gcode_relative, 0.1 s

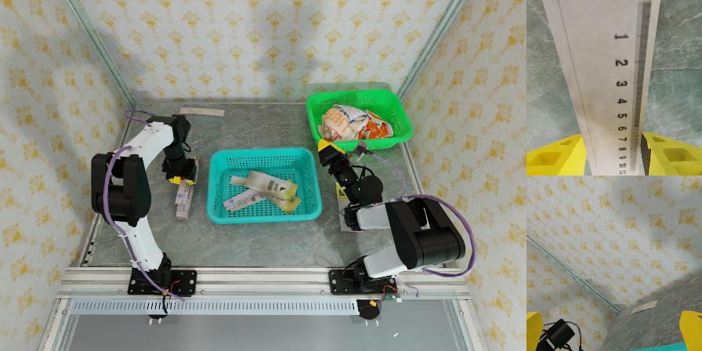R 353 -191 225, 84 47 26, 48 -44 -76, 93. L 317 269 68, -16 1 -99, -6 -100 0, 34. Camera -112 3 855, 50 -1 -87, 0 -100 0

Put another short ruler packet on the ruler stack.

T1 G91 G1 X0.0 Y0.0 Z0.0 A0.0 B0.0 C0.0 S92.8
T2 G91 G1 X0.0 Y0.0 Z0.0 A0.0 B0.0 C0.0 S28.6
